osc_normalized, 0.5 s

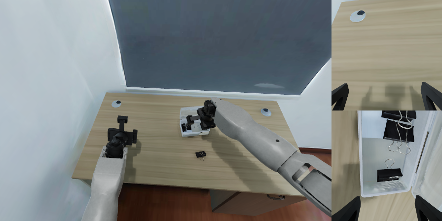R 682 -148 100, 28 -1 -96, 94 21 28, 65. L 607 272 125, 80 6 -60, -2 -99 -13, 89. Base. Camera 158 62 841, 63 0 -77, 0 -100 0

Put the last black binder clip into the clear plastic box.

[-0.206, 0.015, 0.018, -0.138, 0.118, 0.519, -0.47, 0.000, 0.000, 0.000, 0.000, 0.000, 0.000, -0.98, 0.000, 0.000, 0.000]
